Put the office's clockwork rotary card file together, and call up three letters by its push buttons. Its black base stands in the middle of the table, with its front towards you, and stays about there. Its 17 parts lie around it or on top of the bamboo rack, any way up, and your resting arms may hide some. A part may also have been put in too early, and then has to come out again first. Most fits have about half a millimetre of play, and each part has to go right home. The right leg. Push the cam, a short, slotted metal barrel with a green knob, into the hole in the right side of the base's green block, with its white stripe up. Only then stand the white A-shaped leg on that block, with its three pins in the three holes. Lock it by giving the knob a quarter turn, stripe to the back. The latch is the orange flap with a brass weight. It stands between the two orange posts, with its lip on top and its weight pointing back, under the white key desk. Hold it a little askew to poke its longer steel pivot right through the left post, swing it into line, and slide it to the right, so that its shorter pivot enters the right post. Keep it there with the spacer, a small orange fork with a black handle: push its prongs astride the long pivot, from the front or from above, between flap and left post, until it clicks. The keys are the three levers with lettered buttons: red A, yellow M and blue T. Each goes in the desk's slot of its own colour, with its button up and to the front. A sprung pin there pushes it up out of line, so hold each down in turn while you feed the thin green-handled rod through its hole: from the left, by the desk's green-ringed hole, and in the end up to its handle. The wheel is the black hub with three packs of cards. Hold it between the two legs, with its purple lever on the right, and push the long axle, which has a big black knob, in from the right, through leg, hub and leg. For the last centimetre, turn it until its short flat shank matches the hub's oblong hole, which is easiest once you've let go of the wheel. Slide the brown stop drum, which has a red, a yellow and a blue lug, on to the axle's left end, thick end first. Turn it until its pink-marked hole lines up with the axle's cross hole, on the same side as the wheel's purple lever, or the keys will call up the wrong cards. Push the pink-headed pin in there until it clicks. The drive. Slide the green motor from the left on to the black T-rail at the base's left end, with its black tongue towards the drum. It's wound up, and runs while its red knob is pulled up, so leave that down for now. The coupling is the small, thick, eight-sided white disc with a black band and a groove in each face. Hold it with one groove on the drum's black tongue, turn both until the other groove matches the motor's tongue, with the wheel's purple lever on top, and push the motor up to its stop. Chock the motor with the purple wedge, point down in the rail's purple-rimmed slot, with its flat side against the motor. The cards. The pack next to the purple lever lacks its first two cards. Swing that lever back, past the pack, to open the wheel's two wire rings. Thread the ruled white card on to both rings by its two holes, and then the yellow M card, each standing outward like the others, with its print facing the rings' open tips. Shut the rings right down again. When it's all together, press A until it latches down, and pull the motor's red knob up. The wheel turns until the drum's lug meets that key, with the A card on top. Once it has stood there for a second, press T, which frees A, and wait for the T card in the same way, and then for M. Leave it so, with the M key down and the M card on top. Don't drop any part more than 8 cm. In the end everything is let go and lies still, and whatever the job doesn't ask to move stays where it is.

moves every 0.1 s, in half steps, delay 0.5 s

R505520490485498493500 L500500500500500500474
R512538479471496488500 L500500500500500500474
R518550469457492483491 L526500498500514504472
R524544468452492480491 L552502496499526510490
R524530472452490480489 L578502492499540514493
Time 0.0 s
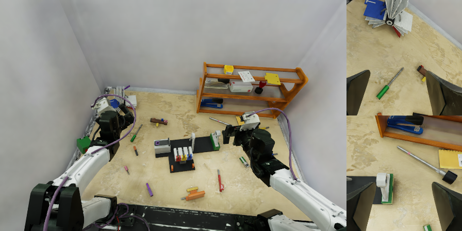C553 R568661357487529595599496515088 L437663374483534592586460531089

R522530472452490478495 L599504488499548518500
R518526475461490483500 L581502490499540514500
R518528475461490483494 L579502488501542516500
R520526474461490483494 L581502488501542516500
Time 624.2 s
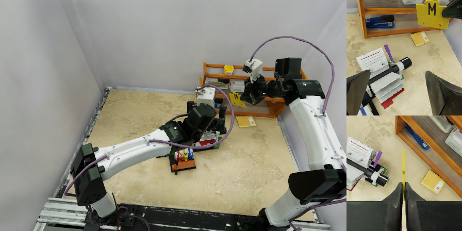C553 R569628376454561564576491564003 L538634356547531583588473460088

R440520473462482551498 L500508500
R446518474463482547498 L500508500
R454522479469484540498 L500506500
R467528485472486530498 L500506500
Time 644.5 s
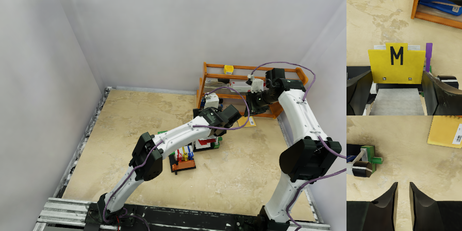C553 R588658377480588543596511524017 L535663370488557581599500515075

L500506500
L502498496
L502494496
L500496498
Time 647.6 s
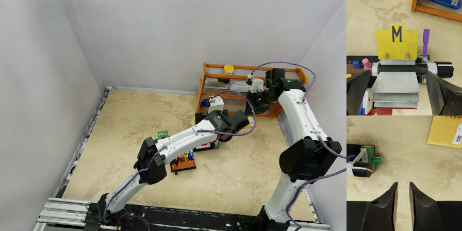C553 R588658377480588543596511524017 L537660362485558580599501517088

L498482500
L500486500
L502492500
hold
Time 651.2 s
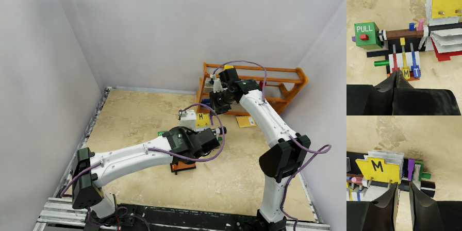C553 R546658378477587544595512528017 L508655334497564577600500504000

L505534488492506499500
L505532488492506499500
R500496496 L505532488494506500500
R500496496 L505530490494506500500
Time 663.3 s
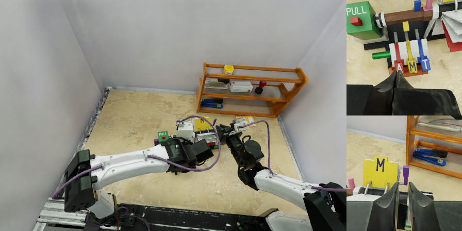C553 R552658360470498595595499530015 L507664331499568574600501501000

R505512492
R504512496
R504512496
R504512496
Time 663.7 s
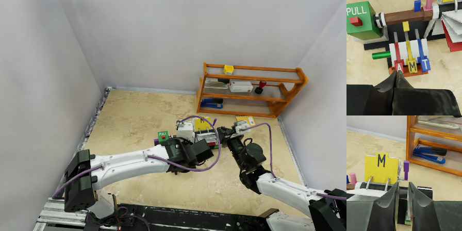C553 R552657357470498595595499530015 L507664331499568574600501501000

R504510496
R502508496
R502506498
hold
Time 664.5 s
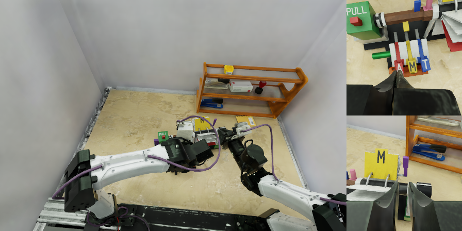C553 R553659356470500595595499530015 L507664331499568574600501501000

R501506490496486498500 L504512502502502498500
R505514482490470495500 L506522504
R516512471483458493505 L506534504
R523508466481448491505 L502544502
R523510458479440492508 L500544500
R519508454477432490505 L500542498
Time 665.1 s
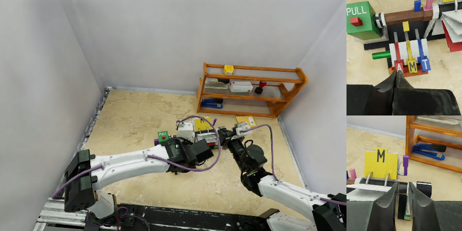C553 R553659355470500595595499530015 L507664331499568574600501501000

R519500454479430492507 L502538496
R515486457483432493500 L502534494
R505484460490442495500 L504528494
R500486470494456496500 L501526492
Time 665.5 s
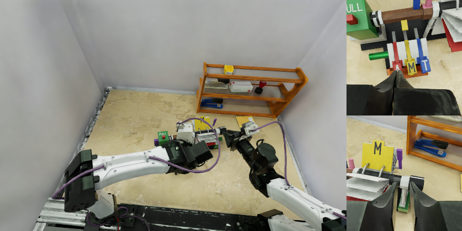C553 R560659353460506591592499540020 L508668331500567574600500500000

R499488482496468498500 L499526492
R506486494498480500500 L499526492
R512480503502486500500 L497528492
R515476507504490500500 L497528492
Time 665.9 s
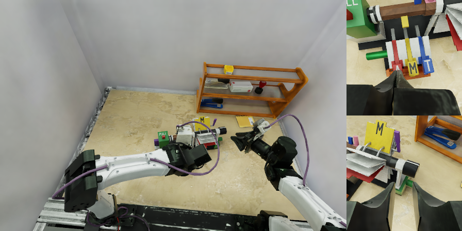C553 R568660349442516580581501559027 L508672331500567574600500500000

R513476509504492500500 L497530490
R509478507502492500500 L497528490
R504480506502492500500 L497532488
R502482504502492500500 L495538486
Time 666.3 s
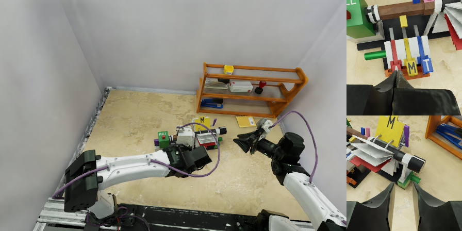C553 R569660347433519572573502568027 L508672331501566575600499500000

R500484504502494500500 L495538486494500502500
R500484504502494500500 L495534488494498502500
R500484506504494500500 L495528492
R502484506504496500500 L495526492
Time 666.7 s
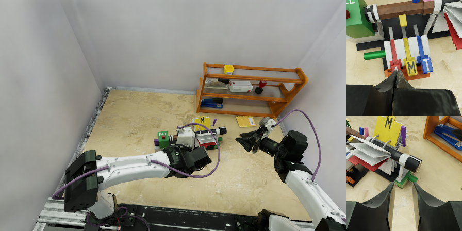C553 R571659347433519571573501569027 L508672331501566575600499499000

R502492502 L495524492
L495522492
L495522492
L496518494
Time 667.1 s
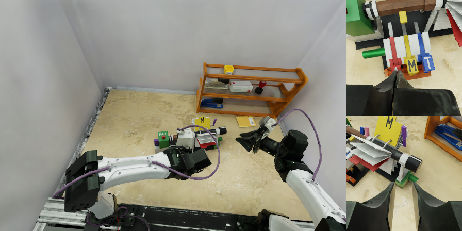C553 R571658347432520570572501569027 L508674330501566575600500499000

L496518494
L496518494496502504500
L496518494494502504500
L496518494494502504500
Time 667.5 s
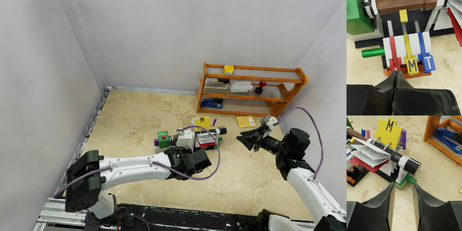C553 R571657348431519569571500571027 L508675330500566575600499500000

L494518494494502504500
L494518494494502504500
L494518494494502504500
L494518494494502504500
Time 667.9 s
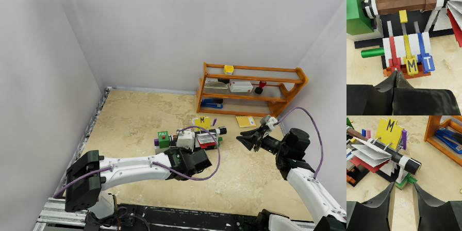C553 R571657348430519569571500571027 L508675330500565576600499500000

L494518494494502504500
L490502497492502507500
L484486499491502509500
L486466505492502507500
L493446513494502502500
L497450514
L497460510
L496472504
L496476502
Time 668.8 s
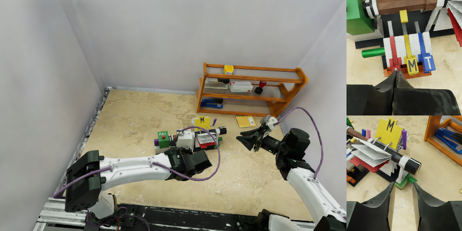C553 R571657348430519569571500571027 L508674329500566575600500500000

L500476504
L500474506
L502476506
L500480504
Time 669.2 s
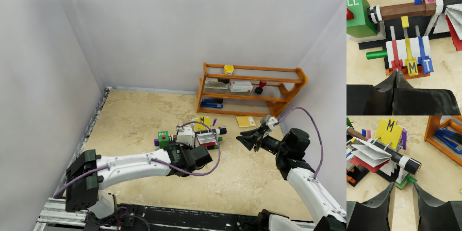C553 R571657348430519569571500571027 L507671330499567574600501501000

L500486502
L498490500
L500490500
L500490500
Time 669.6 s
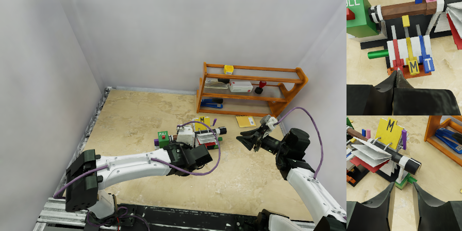C553 R571657348430519569571500571027 L507670331499567574600502500000

L500494500
hold
hold
hold
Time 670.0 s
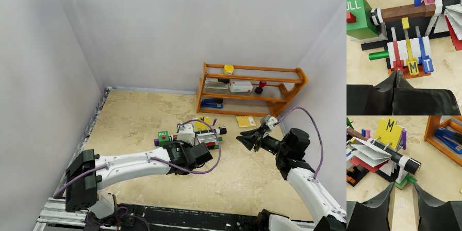C553 R571657348431519570571500571027 L507669331499568574600502499000

hold
L477494514496494500516
L452484530494490502516
L433476539490486503515
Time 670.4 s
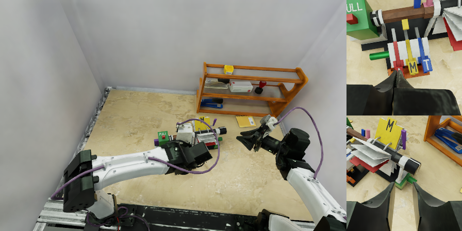C553 R572657348431519570571500571027 L507668331500567574600501499000

L444478530492490503500
L456478521494492502515
L467486517494494502516
L469488516494494502512
L471486520496494500500
L475486516498496500500
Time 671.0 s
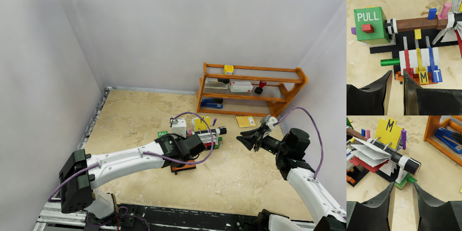C553 R572657348431519570571500571027 L500666336495569572600500507016

L483488511498498500500
L487490509498498500500
L487492509
L487492509498498500500
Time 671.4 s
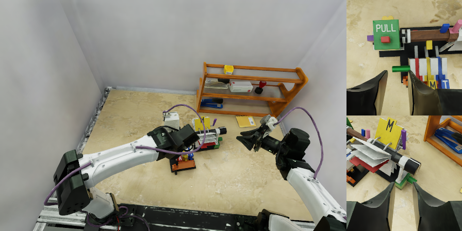C553 R572657348431519570571500571027 L495663340491570571599501512031

L487492509500496500500
L492492507
L496494504
L498496502
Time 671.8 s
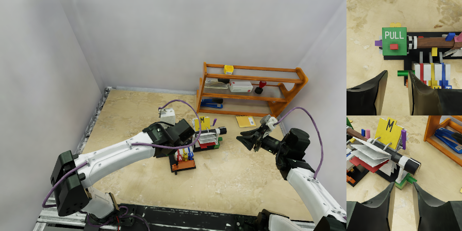C553 R572657348431519570571500571027 L492661342489571570599500515031

hold
hold
hold
hold
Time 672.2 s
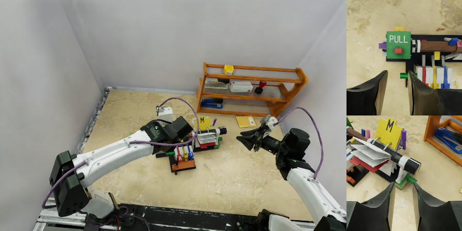C553 R572657348431519570571500571027 L490661343488571570599500517031

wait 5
L503510514500502498500
L504518526
L503528534
L505536534
L506542526
L508546519
L509544517
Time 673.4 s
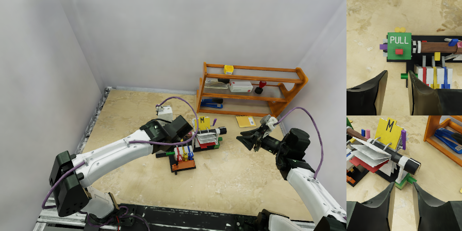C553 R572657348431519570571500571027 L489660344488571570599500517031

L509544517
L507546515
L505548514494500504500
L503548512494500504500
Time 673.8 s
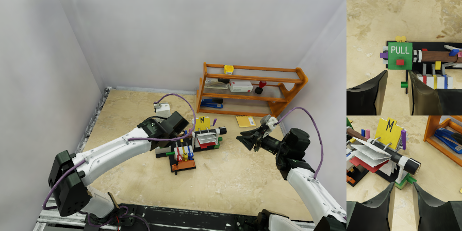C553 R572657348431519570571500571027 L488661348489570571598498517031

L505544510494500504500
L504540506496502504500
L506538504496502504500
L506538502494502504500
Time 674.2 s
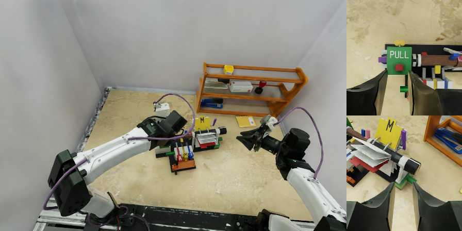C553 R572657348431519570571500570027 L488663351490569571599497517031

L506534502494502502500
L506534502
L506532500
L504522500
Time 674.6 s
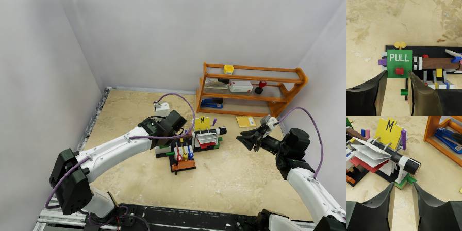C553 R572657348431519570571500570027 L487664352489570571599498517031

L504508502
L502498502
hold
hold
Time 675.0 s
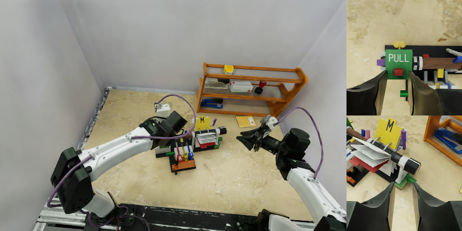C553 R572657348431519570571500570027 L488668352489571570599500516031

hold
L498498498500498502469
L498498500500498502469
L498498500500498500479
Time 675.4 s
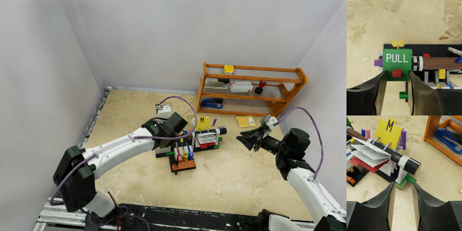C553 R572657348431519570571500570027 L488669352489571569599500516031

L498498498500500500487
L498498498500500500487
L498498498500500500487
L498494498
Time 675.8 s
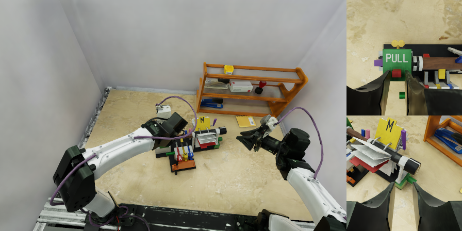C553 R572657348431519570571500570027 L488669352489571569599500516018

L498490496
L498484496
L498478496
L500472496
L502466498
L502468498
L500470500
L500476500
L500478500
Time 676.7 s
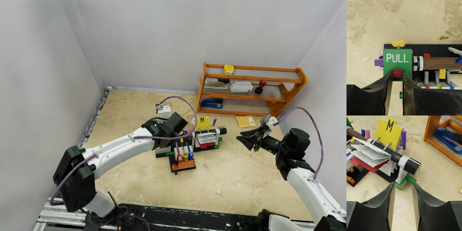C553 R572657348431519570571500570027 L488669352489571569599500516014

L502478498
L500478500
L500480500
L498484500
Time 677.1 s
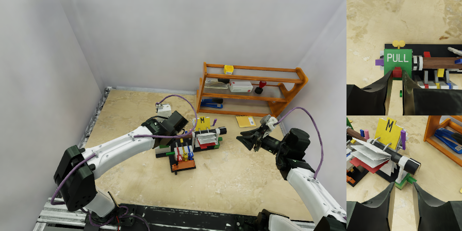C553 R572657348431519570571500570027 L488667352488572569599501516014

L500488500
L500488500
L498488500
L498488500
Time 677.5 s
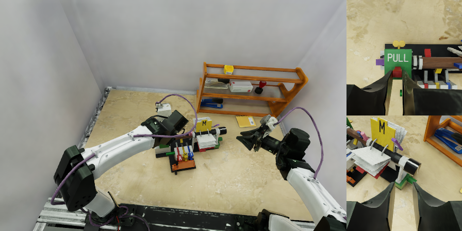C553 R572657348431519570571500570027 L488666352488572568599501516014

L500490500
L498490500
L498490502
L500490502
